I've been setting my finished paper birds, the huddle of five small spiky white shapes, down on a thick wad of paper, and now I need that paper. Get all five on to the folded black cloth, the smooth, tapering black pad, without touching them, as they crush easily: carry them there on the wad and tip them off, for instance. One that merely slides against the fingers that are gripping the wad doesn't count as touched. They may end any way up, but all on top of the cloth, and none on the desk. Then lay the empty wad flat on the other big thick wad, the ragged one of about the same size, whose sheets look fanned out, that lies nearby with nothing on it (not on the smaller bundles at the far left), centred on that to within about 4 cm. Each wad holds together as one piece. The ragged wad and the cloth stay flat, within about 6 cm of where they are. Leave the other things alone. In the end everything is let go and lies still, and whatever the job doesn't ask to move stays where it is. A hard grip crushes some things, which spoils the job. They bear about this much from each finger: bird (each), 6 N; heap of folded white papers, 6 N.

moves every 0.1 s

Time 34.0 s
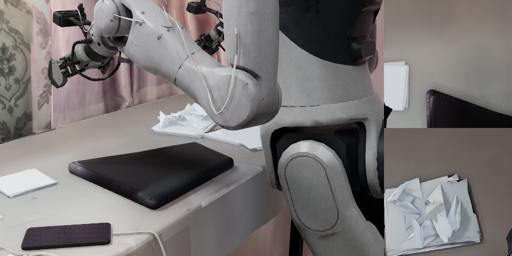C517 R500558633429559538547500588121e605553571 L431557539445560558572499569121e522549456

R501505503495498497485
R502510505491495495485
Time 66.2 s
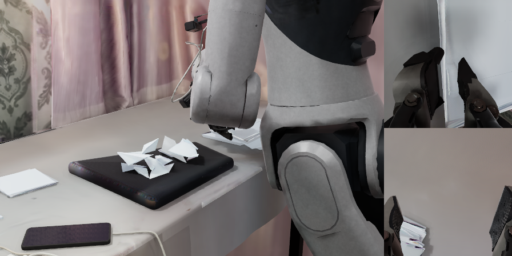C517 R514572656461592501536514592088e612512628 L525603573517580558567448553012e514548457

L501508499497500503490
L502507500497500503490
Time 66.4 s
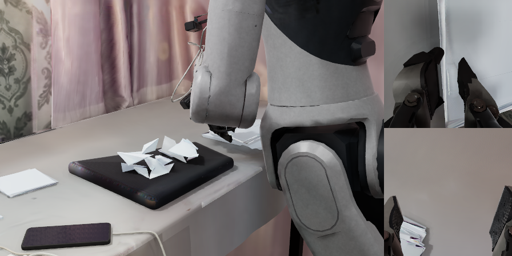C517 R514572656461592501536514592088e612512628 L525604573514582556568451554012e514548458

L502504500
hold
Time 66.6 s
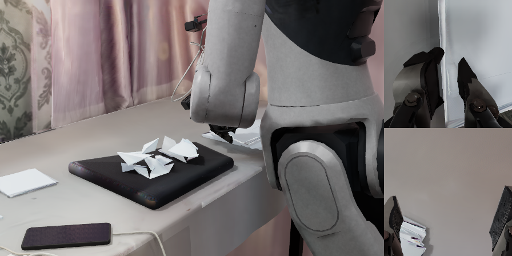C517 R514572656461592501536514592088e612512628 L525605573514582556569452554012e514548459

hold
hold
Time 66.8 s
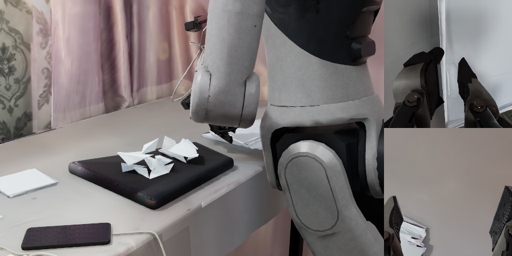C517 R514572656461592501536514592088e612512628 L525605573514582555569452554012e514548459

L501500499500500500514
L501500499500500500510
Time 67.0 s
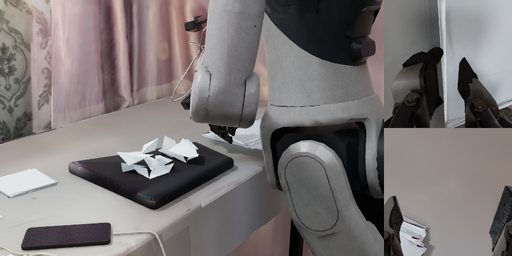C517 R514572656461592501536514592088e612512628 L526605573514582555569452554017e514548459

L500500499500500500507
hold
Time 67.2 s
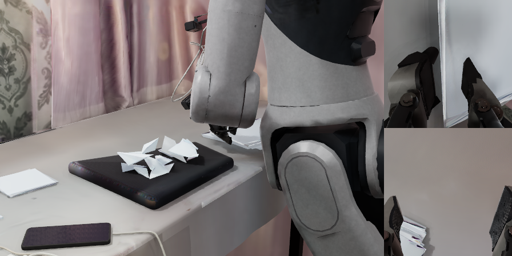C517 R514572656461592501536514592088e612512628 L526604573514582555569452554020e514548459

hold
hold
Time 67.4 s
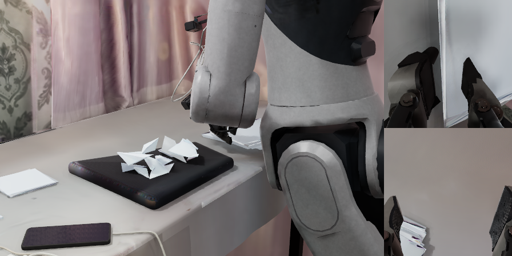C517 R514572656461592501536514592088e612512628 L526605573514582555569452554020e514548459

L499494499500500500509
L498488498500500500509
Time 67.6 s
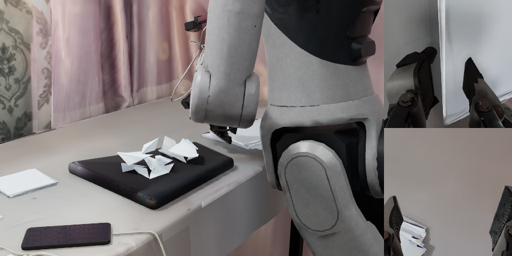C517 R514572656461592501536514592088e612512628 L526603572514582555569452554025e513548458

L493474495500500500540
L489464493500500500538
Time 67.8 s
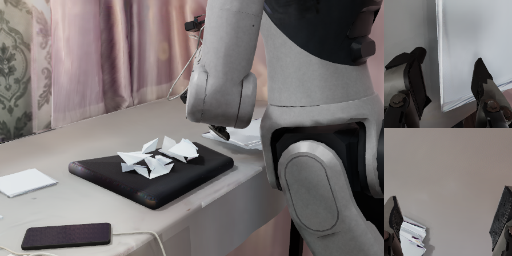C517 R514572656461592501536514592088e612512628 L525598571515583554569452555049e511548457

L483454491502500501540
L480451487501500501538
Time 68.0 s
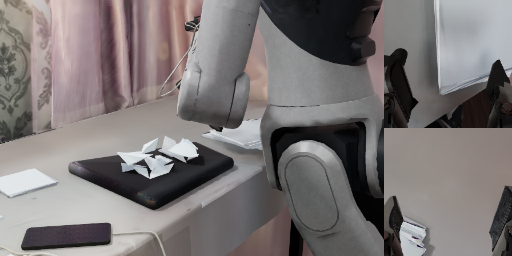C517 R514572656461592501536514592088e612512628 L522589568515583555569452555076e508547455

L486469493501500501526e496498495
L494489500502500501512e506501499
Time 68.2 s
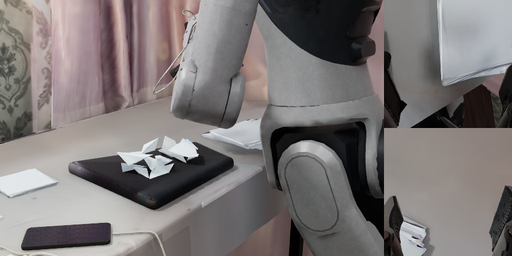C517 R514572656461592501536514592088e612512628 L519583567514582555569452554094e506546454

hold
hold
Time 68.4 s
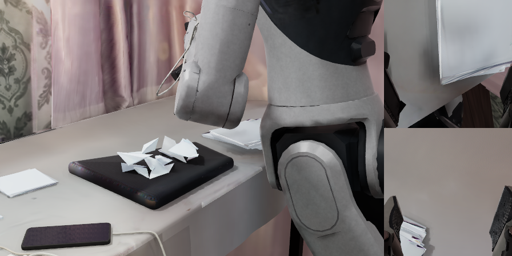C517 R514572656461592501536514592088e612512628 L519584567514582555569452554095e508547454

hold
hold
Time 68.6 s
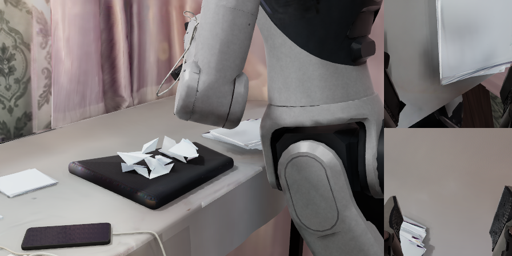C517 R514572656461592501536514592088e612512628 L519584567514582556569452554095e508547454

hold
hold
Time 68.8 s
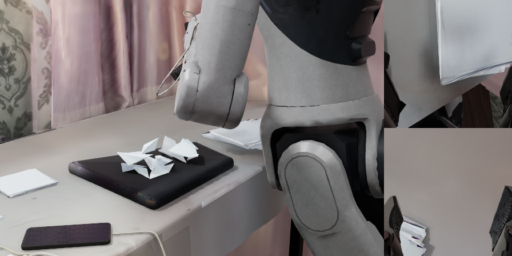C517 R514572656461592501536514592088e612512628 L519583567514582556569452554095e508547454

hold
hold
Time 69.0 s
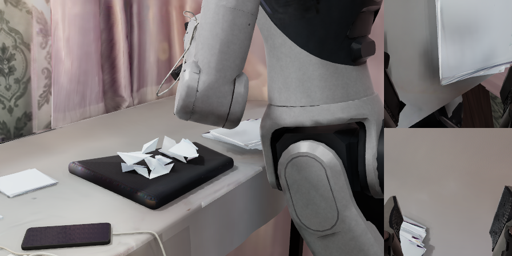C517 R514572656461592501536514592088e612512628 L519583567514582556569452554095e508547454

hold
hold
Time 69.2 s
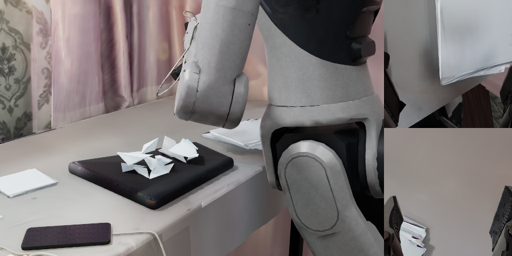C517 R514572656461592501536514592088e612512628 L519583567514582556569452554095e508547454

hold
hold
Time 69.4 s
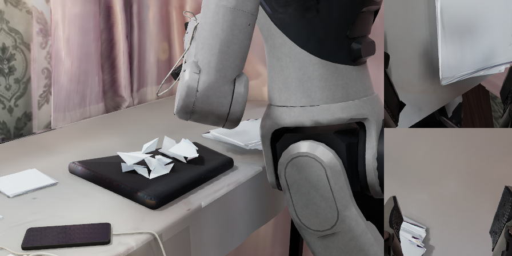C517 R514572656461592501536514592088e612512628 L519583567514582556569452554095e508547454

hold
hold
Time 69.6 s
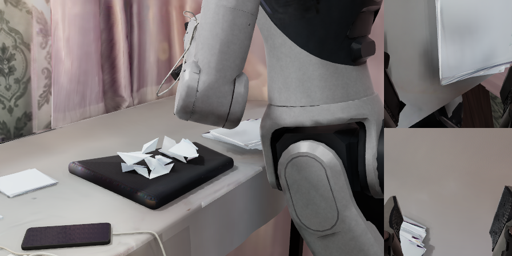C517 R514572656461592501536514592088e612512628 L519583567514582556569451554095e508547454

done
